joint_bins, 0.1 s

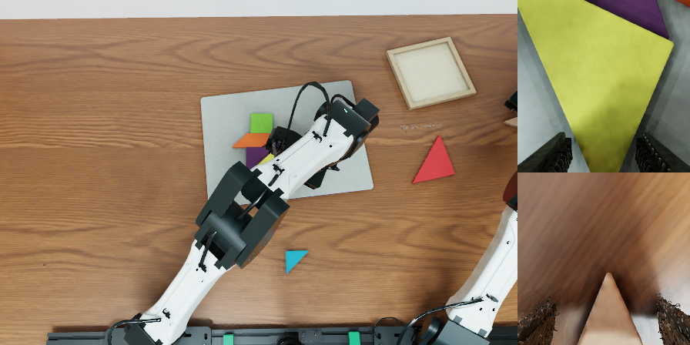R joints -28 149 130 -58 4 19, 476 -530 14, 16 -18 -97, -75 -66 0, 51. L joints -45 142 119 -75 -18 -113, 357 -20 26, 12 33 -94, 93 -38 -1, 33. Camera 31 35 895, 34 3 -94, 0 -100 -3

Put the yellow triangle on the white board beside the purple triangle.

128 129 131 127 128 128 151 128 128 128 128 128 128 55
